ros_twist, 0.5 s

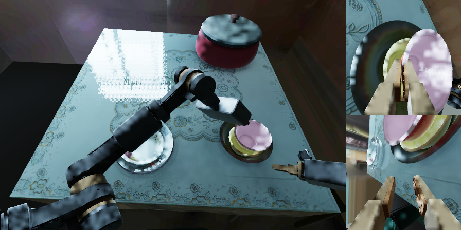R 371 -314 102, 39 72 -58, 7 -65 -76, 20. L 530 -241 91, -1 -70 -71, -62 -55 55, 2. Base. Head -2 54. Camera 234 -3 557, 58 -4 -81, -3 -100 2

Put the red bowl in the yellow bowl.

right_twist: {linear: {x: 0.000, y: 0.000, z: 0.000}, angular: {x: 0.00, y: 0.00, z: 0.00}}
right_gripper: {position: 0.019}
left_twist: {linear: {x: 0.005, y: 0.002, z: -0.034}, angular: {x: 0.02, y: -0.01, z: 0.00}}
left_gripper: {position: 0.000}
cmd_vel: {linear: {x: 0.000, y: 0.000}, angular: {z: 0.000}}
head: {pan: 0.00, tilt: 0.00}
